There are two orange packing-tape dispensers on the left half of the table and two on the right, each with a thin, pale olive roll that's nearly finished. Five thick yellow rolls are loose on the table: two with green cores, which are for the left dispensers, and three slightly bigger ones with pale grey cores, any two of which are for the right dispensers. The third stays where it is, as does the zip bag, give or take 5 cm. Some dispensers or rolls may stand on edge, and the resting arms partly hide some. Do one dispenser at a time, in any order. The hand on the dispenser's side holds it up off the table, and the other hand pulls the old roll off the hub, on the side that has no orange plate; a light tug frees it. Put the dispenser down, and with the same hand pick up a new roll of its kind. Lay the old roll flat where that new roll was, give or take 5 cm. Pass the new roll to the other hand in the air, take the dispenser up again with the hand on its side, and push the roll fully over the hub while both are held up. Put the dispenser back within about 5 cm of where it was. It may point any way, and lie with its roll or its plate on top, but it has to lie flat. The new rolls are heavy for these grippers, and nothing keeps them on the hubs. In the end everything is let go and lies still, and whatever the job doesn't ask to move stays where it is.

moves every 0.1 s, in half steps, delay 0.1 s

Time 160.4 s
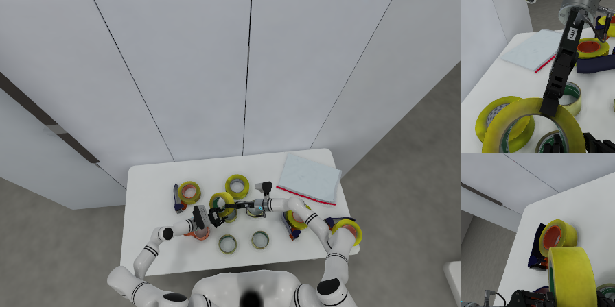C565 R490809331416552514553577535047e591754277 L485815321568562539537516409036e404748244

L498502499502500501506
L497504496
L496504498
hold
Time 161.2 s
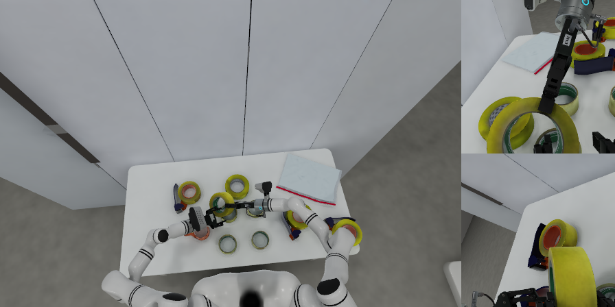C565 R490809331416552514553577535047e591754277 L480811318568561539539515409053e401745239

R487486485491504514490 L409514464469460496507
R475474468485508526490 L398536463461448495500
R464458445475516539490 L392544458470452499500
R457442436464524547490 L389544454479458503500
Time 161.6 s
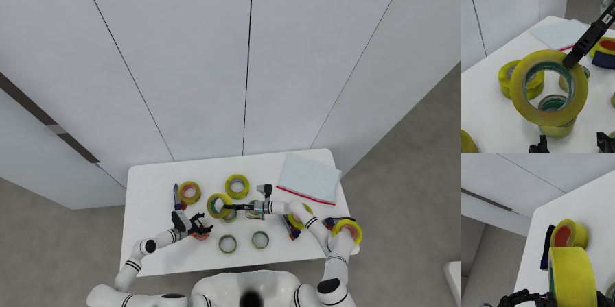C565 R486805327410541515544586526047e591758271 L462814311558568544565493425061e395737228

R459434436462526548490 L388544451489468508500
R464432441463528546490 L386542451496474514500
R471446453471522537490 L386540451498474514500
R476458462478516527490 L390538452502476514500
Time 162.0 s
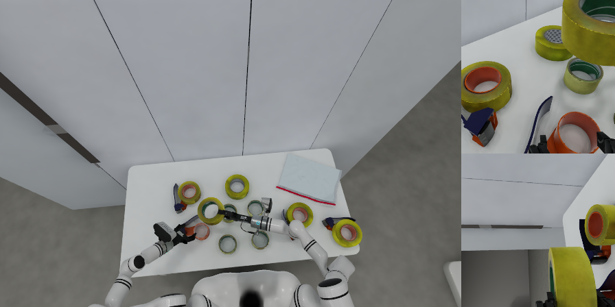C565 R479793315405516526515599496047e591768253 L439823302543574551581493441061e395734214

R487478481490508513490 L414532462502480510500
R494490488 L438524468499484506500
R497498496 L468510487500492504500
R497498496 L488504497
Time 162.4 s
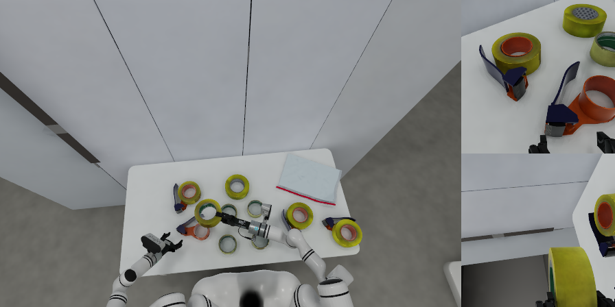C565 R477789312405510531507599488047e589770246 L424829294531577556587500451061e398734204

R497498496
R497498496
R497498496
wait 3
L513514519
L523530540
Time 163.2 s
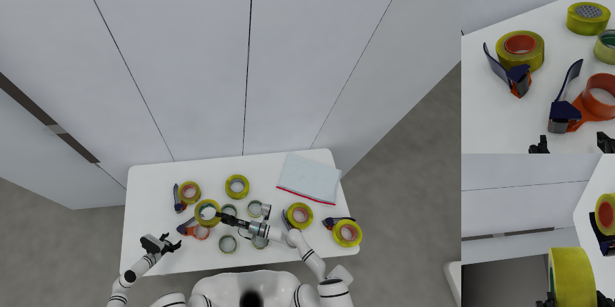C565 R477789312405509530506599489047e589770246 L423830295530577556588500452061e398735205

L526532548
L522530542
L518530533
L515528529
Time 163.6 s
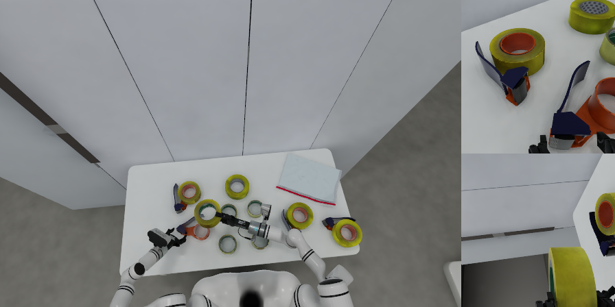C565 R477789312405509530506599489047e589770246 L428836302530577556588500452061e398740212

Re509496509 L508516517
Re509496509 L503504508
L498500504500500500460
L498500504501500498460
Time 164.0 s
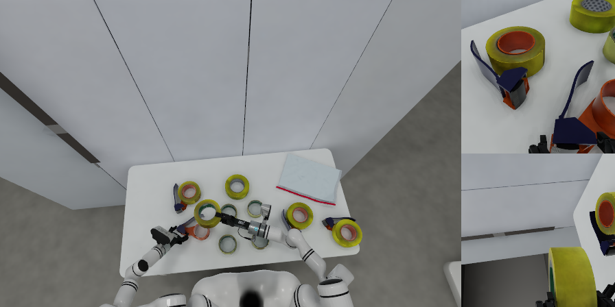C565 R477789312405509530506599489047e589770246 L429839305531577556588500452056e399743215

L498498504501500498460
L497500501498498499460
L499500502500500500460
R490508506495502506490 L500470500
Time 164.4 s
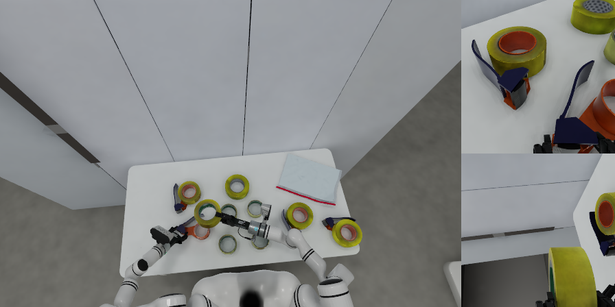C565 R477789312405509530506599488047e589770246 L429839305531577556588500452051e399742215

R478518514490506513490 L502440501499498497490
R474520517486508516490 L522420515491488482490
R478516514485508513490 L541416526484478468490
R489510508492504507490e489502508 L546428533486480469490
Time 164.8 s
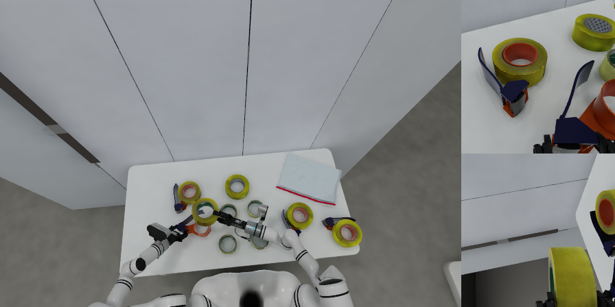C565 R473792315406504534498598482047e582772245 L432827306534576555591487461051e394734217

R497502501e507496512 L541448526487482472490
R499504497 L524474514493492486490
L506490505
L499498502
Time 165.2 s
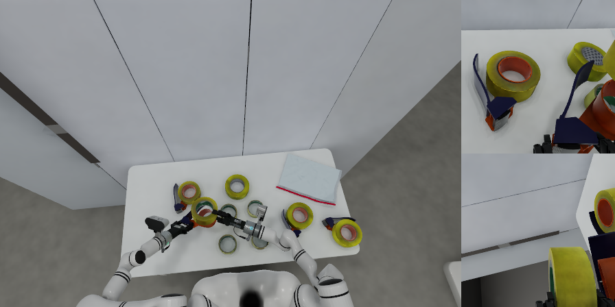C565 R472793315406503535496598480047e581772247 L439819310541574553591470472051e392729222

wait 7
R498518499
R497538496499500497490
R500540496
R504532497
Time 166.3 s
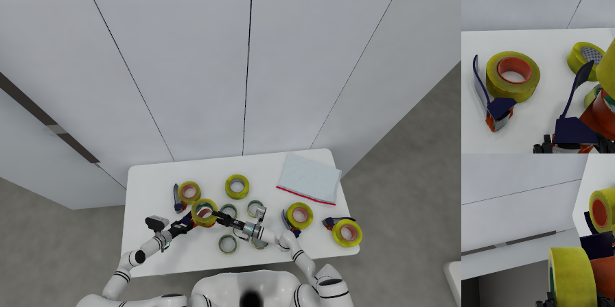C565 R472798315406504534497598480047e579772247 L439819311541574553591470472051e392729222

R499522497499500497490e505498513
R495518497501498494490e515494516
R493512492503496488490
R495504497503498484490
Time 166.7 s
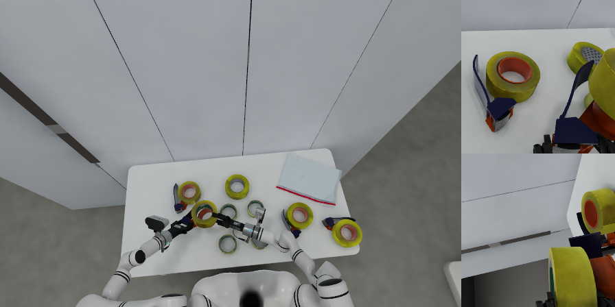C565 R471802314406507534500598480047e580772249 L439819311541574553591470472051e392729222

R495496497505496485490
R495494497507496486490
R495498497505496485490
R495496497506496483490e532476544
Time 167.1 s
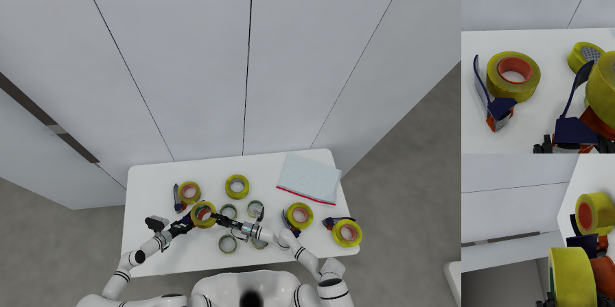C565 R471802314407516532511598483047e585770253 L439819311541574553591471472051e392729222

R495498497508496484490
R497498496507496486490
R497502496505496485490
R496502498506496483490
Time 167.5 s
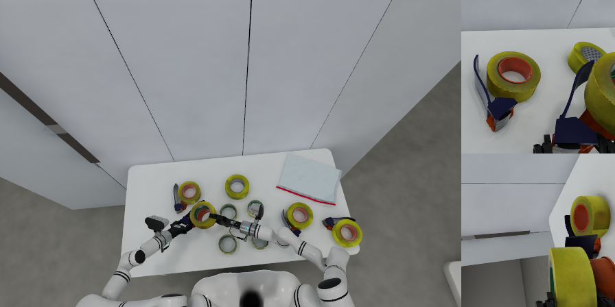C565 R470802313408526531523596487047e590765261 L439819311541574553591471472051e392729222

R504514497505498489490
R511526496503498495490
R513534495
R512532497
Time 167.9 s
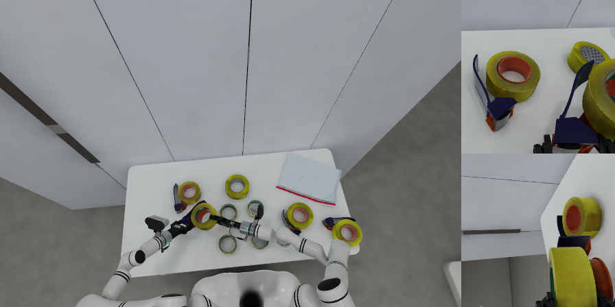C565 R471805313410531530529595489047e592762265 L439819311541574553591471471051e392729222

R512530499
R509526500
R504514500
R502506501
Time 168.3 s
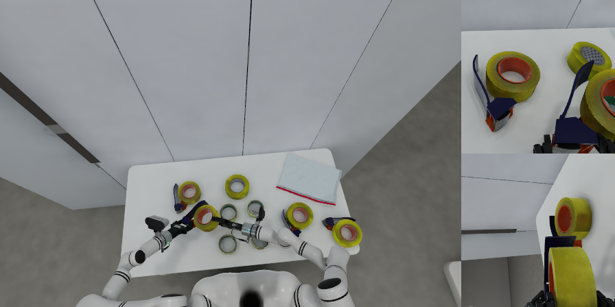C565 R473810312410531530529595489047e590765261 L439819311541574553591470471051e392729222

R502504501
R502504501
R502504501
R502504501
R502504501
R502504501
R502504501
R502504501
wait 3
R502502501500500500516
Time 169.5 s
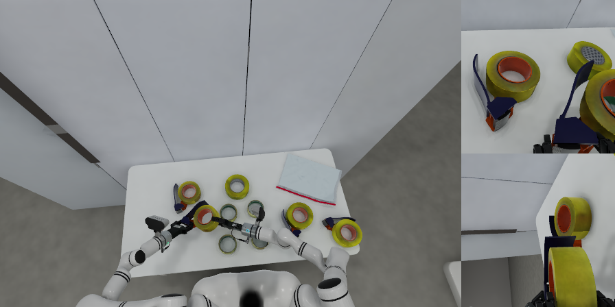C565 R473810312410531530529595489047e590765260 L439819310541574553591470472051e392729222

R502502501500500500516
R501500503500500500514
R497494501
R497496501
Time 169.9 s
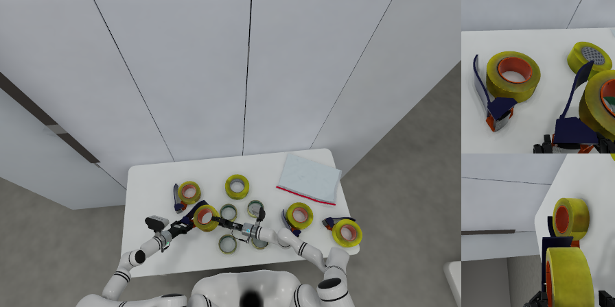C565 R473811312410532530530595489061e590765260 L439819311541574553591471472051e392729222

hold
hold
R527488490
R556478480
R585470480500500500500
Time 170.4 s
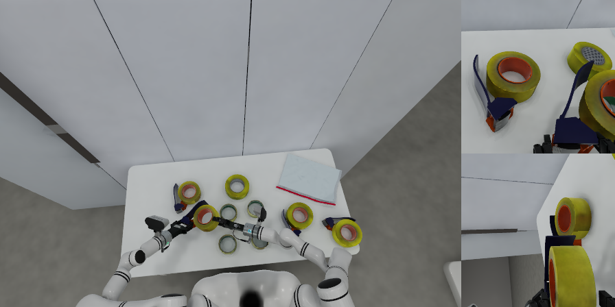C565 R476809311410531530529595489061e594764259 L439819311541574553591471472051e392729222

R595458481498498504500
R583462488500500500500 L478496476506492510490
R567470494 L455492454513484519490
R533482496 L425496434520486532490
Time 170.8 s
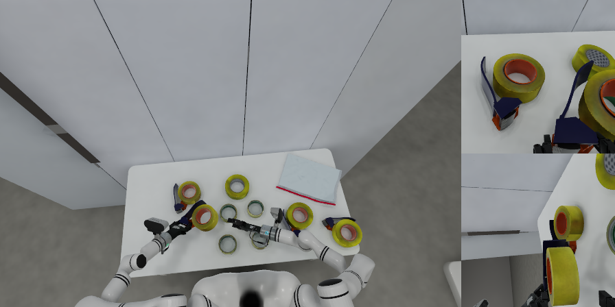C565 R493802308409531529529595489061e608757253 L436818309535574558594475476051e392727218

R511496501 L406494431531490541490
L392520447527496533490
L404542465518514526490
L406552473496526518490
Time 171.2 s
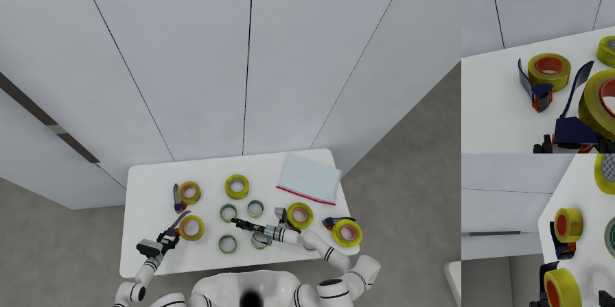C565 R496800308410531529529595490061e610755252 L418820297517568572597502476051e395724204

L439562460474528503490e468454642
L461552479480524504490
L481542498492514503490
L501540503497506501490e506538505
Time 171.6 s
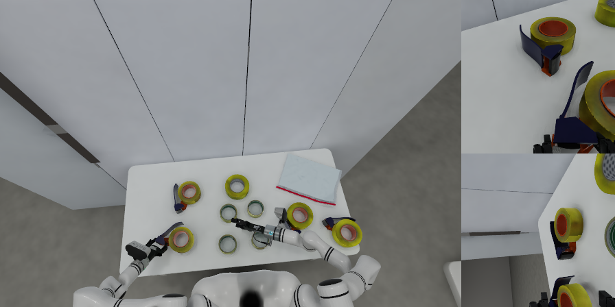C565 R496800308409531529529595489061e610755252 L406833290523576560593501463051e389718225

L503542499e509546491
L499526497
L501512494
L500504496500500500514
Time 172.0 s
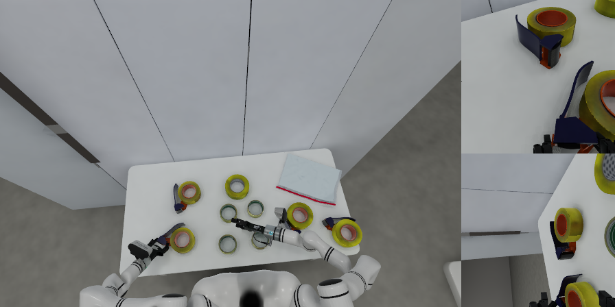C565 R496800308409531529529595489061e610755252 L407839291524577559592501461051e390724226

L498502495500500500508
L498502495499502502506
L497504492
L497504492
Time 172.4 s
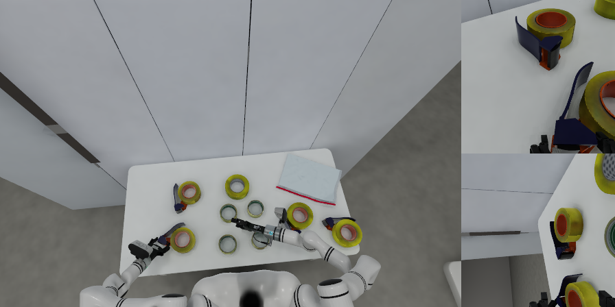C565 R496800308409531529529595489061e610755252 L407839291525576560592501461058e390724226

L498502495
L497502496
hold
hold
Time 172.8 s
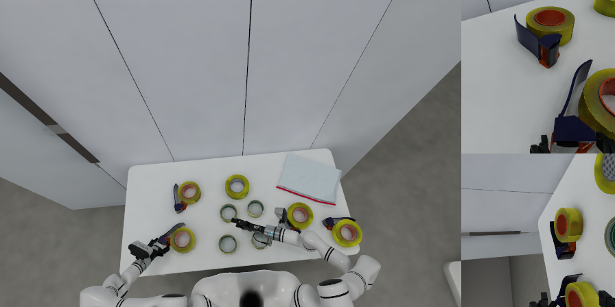C565 R496800308409531529529595489061e610755252 L407839291524577559592501461058e390723225

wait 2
L492472481
L484446459
L478412457
L481390465
L484400477
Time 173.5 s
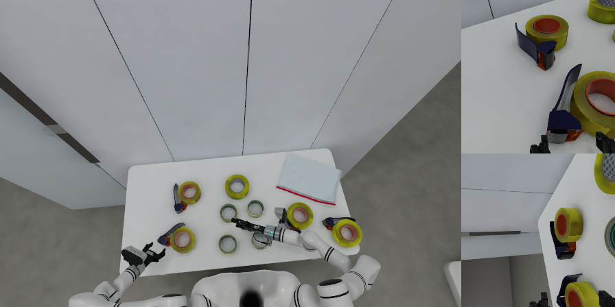C565 R496800308409531529529595489061e610755252 L404826283525577559592501460058e389712221

L488422479e511426476
L494458488e508464479
L496490494
hold
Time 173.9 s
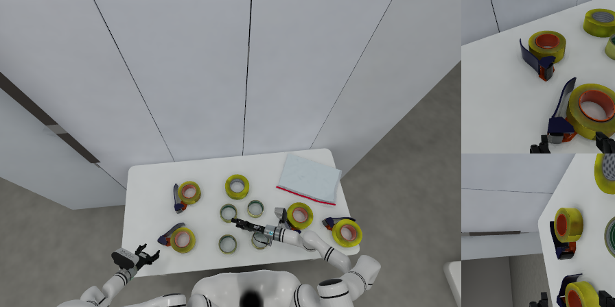C565 R496800308409531529529595489061e610755252 L402813280524577559592501460058e391698218

hold
hold
hold
hold
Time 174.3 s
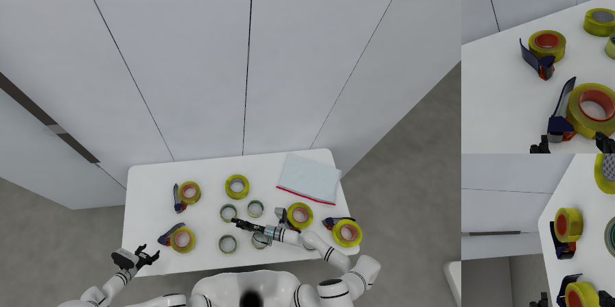C565 R496800308409531529529595489061e610755252 L402813280524577559592501460058e391698218

hold
hold
hold
hold
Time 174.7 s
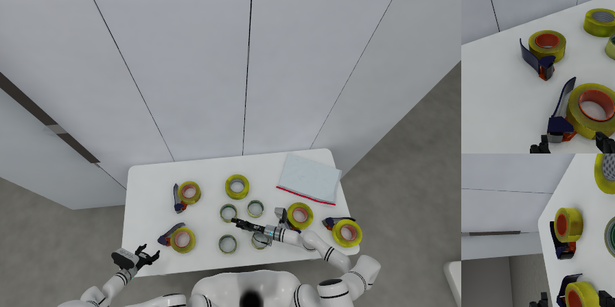C565 R496800308409531529529595489061e610755252 L402813280524577559592501460058e391698218

hold
hold
hold
hold
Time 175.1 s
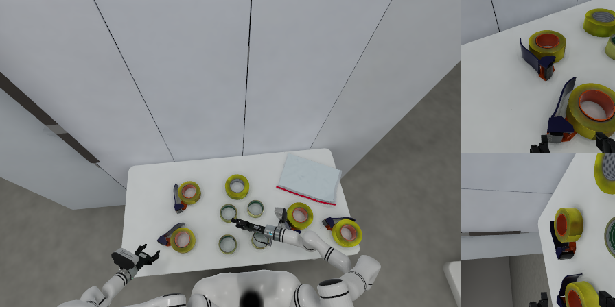C565 R496800308409531529529595489061e610755252 L402813280524577559592501460058e391698218

done
